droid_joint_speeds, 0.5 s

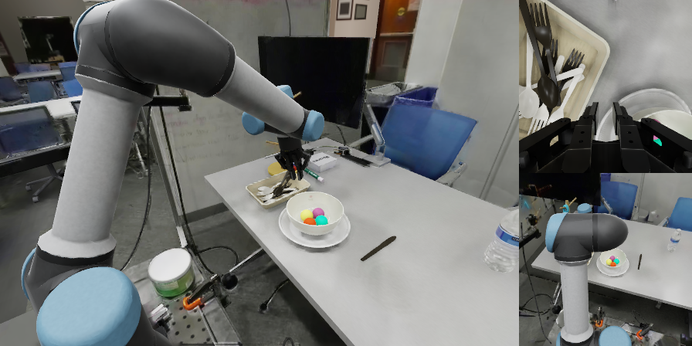R joints -163 -59 92 -128 -100 -9, 610 284 118, 13 -15 -98, 43 -88 19, 18. Camera 94 -324 575, 45 75 -49, 84 -54 -5

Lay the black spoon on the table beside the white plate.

[0.15, 0.19, -0.08, -0.18, -0.07, 0.01, 0.79]
